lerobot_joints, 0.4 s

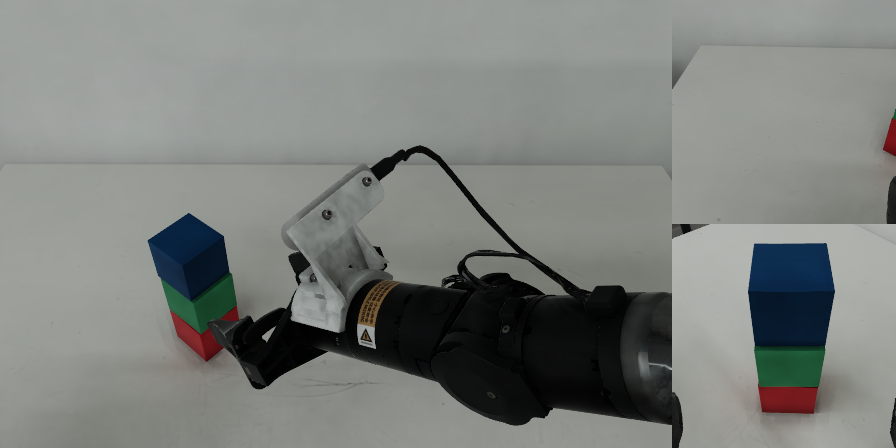R joints 49 101 -56 -8 -14 7, 317 81 148, 56 67 -49, 77 -64 -1, 88. L joints 3 0 1 -2 18 0, 178 310 154, 96 8 -26, 8 -100 -1, 89. Camera 14 30 525, 72 -2 -69, -1 -100 2
{"right_j1.pos": 48.9, "right_j2.pos": 100.7, "right_j3.pos": -55.7, "right_j4.pos": -7.7, "right_j5.pos": -13.5, "right_j6.pos": 7.2, "right_grip.pos": 99, "left_j1.pos": 2.7, "left_j2.pos": 0.3, "left_j3.pos": 1.2, "left_j4.pos": -2.3, "left_j5.pos": 18.1, "left_j6.pos": 0.0, "left_grip.pos": 100}

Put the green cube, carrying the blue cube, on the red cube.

{"right_j1.pos": 48.7, "right_j2.pos": 101.3, "right_j3.pos": -56.0, "right_j4.pos": -8.0, "right_j5.pos": -12.3, "right_j6.pos": 7.4, "right_grip.pos": 100, "left_j1.pos": 2.7, "left_j2.pos": 0.3, "left_j3.pos": 1.2, "left_j4.pos": -2.3, "left_j5.pos": 18.1, "left_j6.pos": 0.0, "left_grip.pos": 100}
